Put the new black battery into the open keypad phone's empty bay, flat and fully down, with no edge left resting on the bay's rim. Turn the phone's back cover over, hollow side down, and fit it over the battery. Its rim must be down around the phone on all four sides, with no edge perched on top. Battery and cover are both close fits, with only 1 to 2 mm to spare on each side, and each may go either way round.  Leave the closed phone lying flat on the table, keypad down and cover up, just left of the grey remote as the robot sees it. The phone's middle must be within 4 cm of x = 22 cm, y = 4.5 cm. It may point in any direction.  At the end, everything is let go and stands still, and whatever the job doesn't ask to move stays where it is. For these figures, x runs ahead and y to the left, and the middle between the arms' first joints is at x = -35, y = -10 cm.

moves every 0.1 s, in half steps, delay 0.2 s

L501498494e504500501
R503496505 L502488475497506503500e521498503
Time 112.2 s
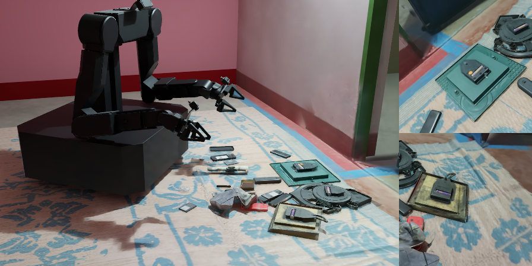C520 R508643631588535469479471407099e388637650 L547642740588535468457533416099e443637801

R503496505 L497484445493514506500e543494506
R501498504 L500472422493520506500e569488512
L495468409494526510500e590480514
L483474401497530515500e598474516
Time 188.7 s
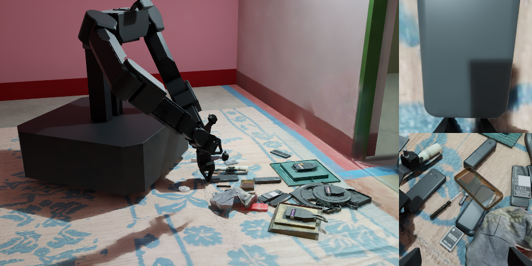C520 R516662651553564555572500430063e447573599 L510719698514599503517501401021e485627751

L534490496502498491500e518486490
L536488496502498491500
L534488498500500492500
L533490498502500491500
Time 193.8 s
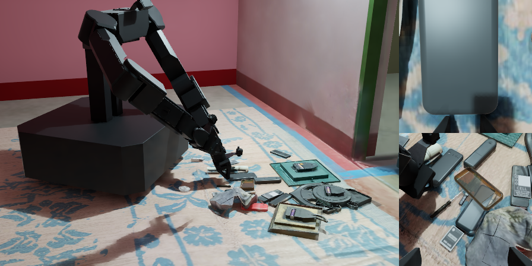C520 R516662651553564555572500430063e447573599 L532717701533594506517500402021e492620745

L511500502
L510500500501504498500
L510498498
L509498494501504498500
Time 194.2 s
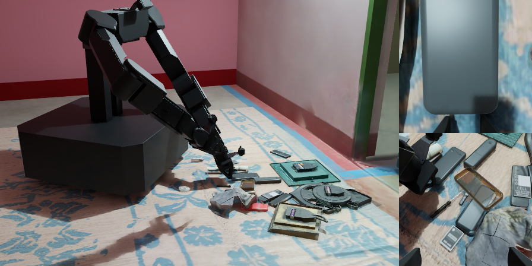C520 R516662651553564555572500430063e447573599 L534717702535594505516500401021e493619745

L508498492499504496500
L506496490
L503498487e505490486
L507496488500504498500e506488484
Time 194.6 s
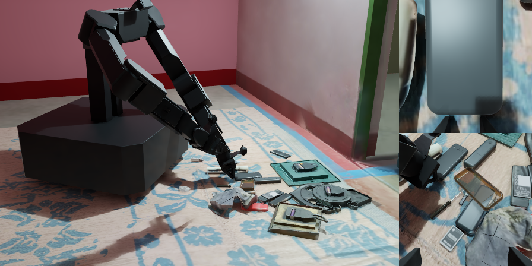C520 R516662651553564555572500430063e447573599 L538717704537593506515501401021e494618744

L517494494503506495500
L515496492501506496500
L508498490
L503498485
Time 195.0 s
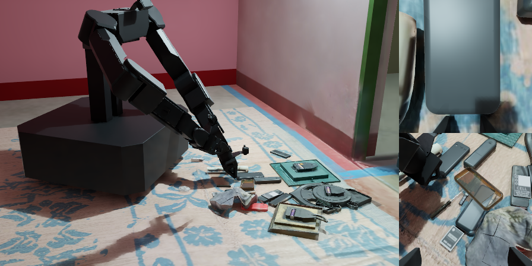C520 R516662651553564555572500430063e447573599 L541717705538592506514500401021e496616743

L502496481500504498500
L504496483500506498500
L504498483498506500500
L506496484
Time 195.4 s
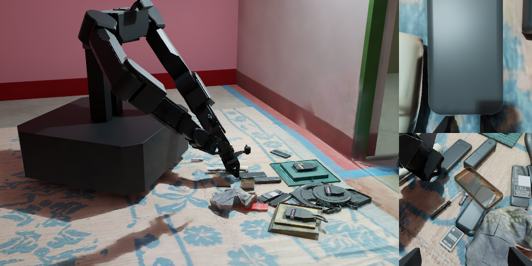C520 R516662651553564555572500430063e447573599 L543717706540592506513501401022e496615742

L506496484
L502496483500506498500
L500496482
L500498482e496490474
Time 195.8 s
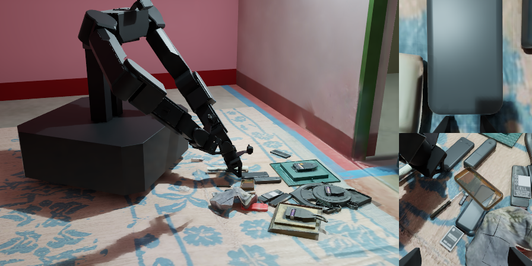C520 R516662651553564555572500430063e447573599 L546717707540592505512500401022e497614740

L499498486
L501494485502506500500
L493498479
L491498478
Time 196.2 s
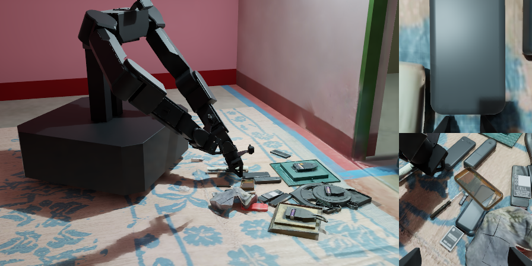C520 R516662651553564555572500430063e447573599 L547717707540592505511501401022e497612737

L489498478
L490496476
L488498476
L491498480
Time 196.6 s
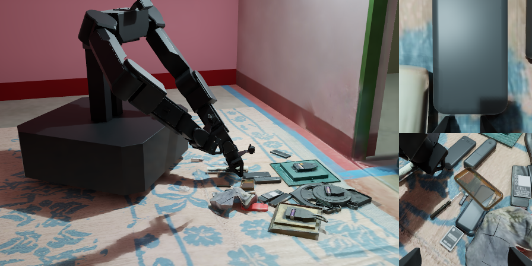C520 R516662651553564555572500430063e447573599 L548717708540592506511501401022e497612737

L492500485
L497500495
hold
hold
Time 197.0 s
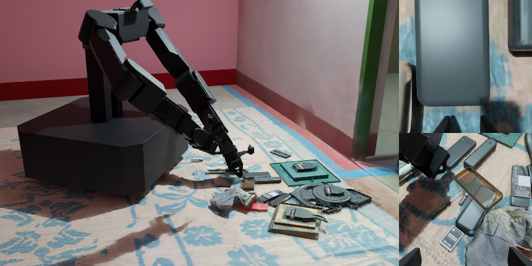C520 R516662651553564555572500430063e447573599 L547717705540592504509500400022e496612736

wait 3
L499502502
L499502504
L499502504
hold
hold
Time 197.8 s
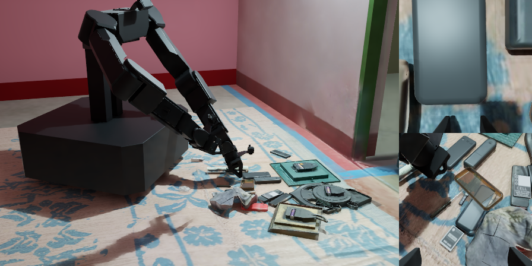C520 R516662651553564555572500430063e447573599 L546717704540592504509500400022e496612736

L503500505
L501502504
L501502504
L501500504
L502502508
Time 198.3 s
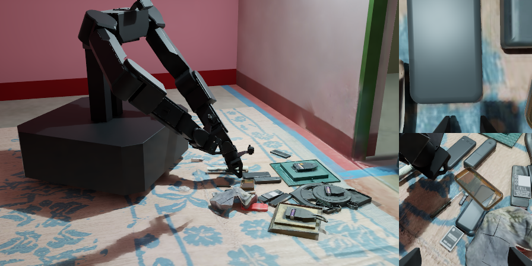C520 R516662651553564555572500430063e447573599 L546717703540592503509499400022e496612736

hold
hold
hold
hold
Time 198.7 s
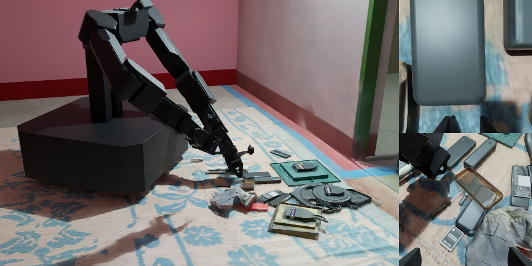C520 R516662651553564555572500430063e447573599 L547717704540592503509500400022e496612736

hold
L493498497
L488496495
L486488483
L478490493
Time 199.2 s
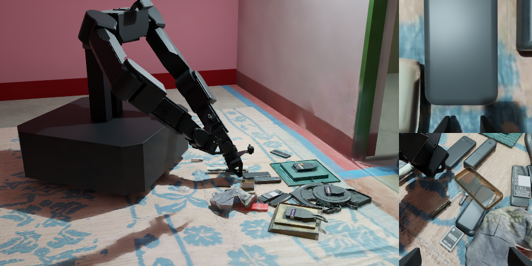C520 R516662651553564555572500430063e447573599 L546716705540592506510502401022e497612737

L472484494
L470476493
L469458483493502497500
L468444479494502493500
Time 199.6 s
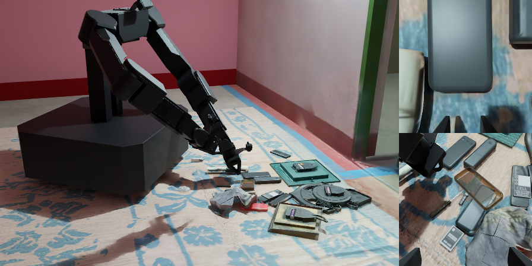C520 R516662651553564555572500430063e447573599 L544713706541591507510503401022e499614745

L462430478492508494524
L460420481492512492524
L467408483492516485540
L467404483492520483538
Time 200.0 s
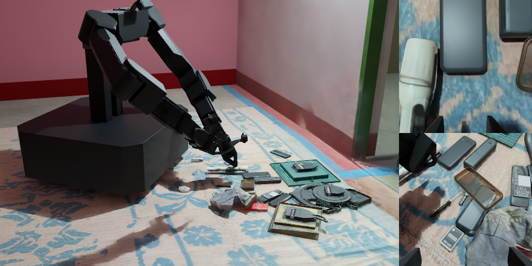C520 R516662651553564555572500430063e447573599 L540701705546588508509504401037e501615756

L471412480492522485526
L474424486494520485509
L488454493496512491500
L494480493495506497500
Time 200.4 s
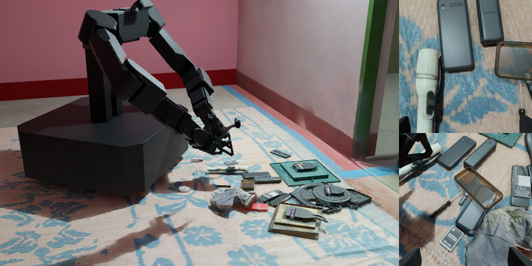C520 R516662651553564555572500430063e447573599 L535685704556583502500502400079e503615765

L500494502
L501494504
L501496504
L503496503
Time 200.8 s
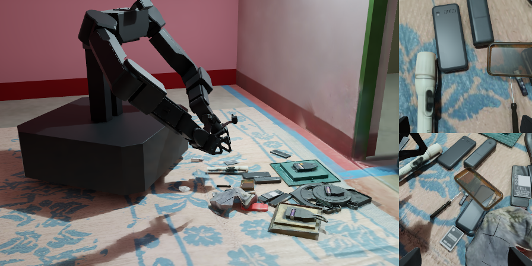C520 R516662651553564555572500430063e447573599 L534681703558582499496501400079e503615767

L503496503
hold
hold
hold
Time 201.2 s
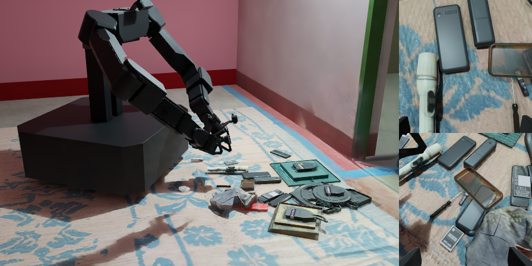C520 R516662651553564555572500430063e447573599 L534681703558581498496501400079e504614767

hold
hold
hold
hold
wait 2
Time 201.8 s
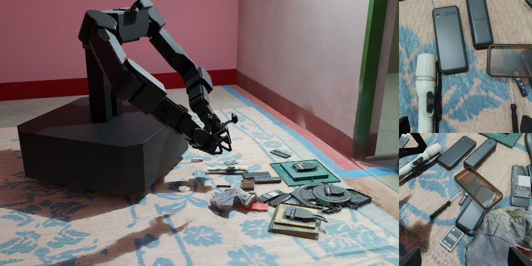C520 R516662651553564555572500430063e447573599 L534681703558581498496500400079e504614767

hold
hold
hold
hold
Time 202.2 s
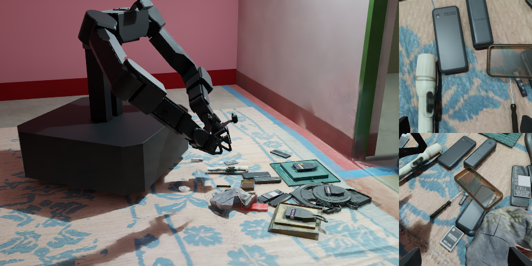C520 R516662651553564555572500430063e447573599 L534680703558581498496500400079e504614767

hold
hold
hold
hold
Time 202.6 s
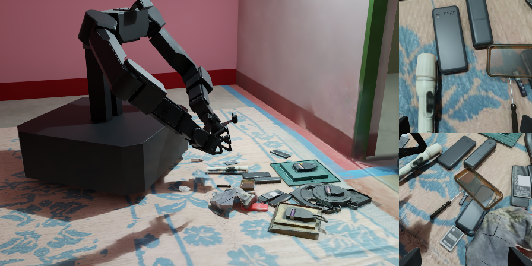C520 R516662651553564555572500430063e447573599 L534680703558581498496500400079e504614767

done
